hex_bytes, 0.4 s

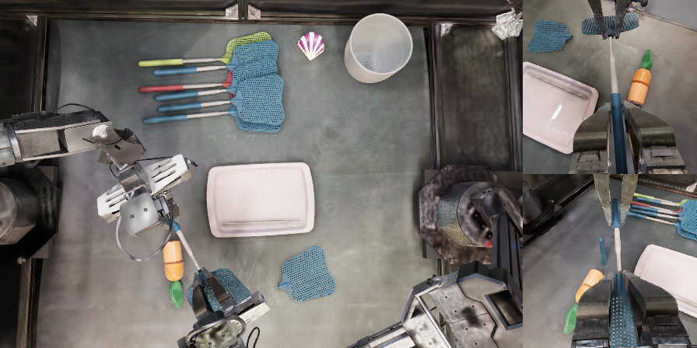R -74 706 -109, -45 48 75, 86 1 51, 8. L -127 706 -16, 32 72 -61, -89 0 -46, 11. Camera 854, 4 99 10, 100 -4 0

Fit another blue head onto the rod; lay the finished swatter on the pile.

82A8027F6800800800FFF800800800800800800FFF
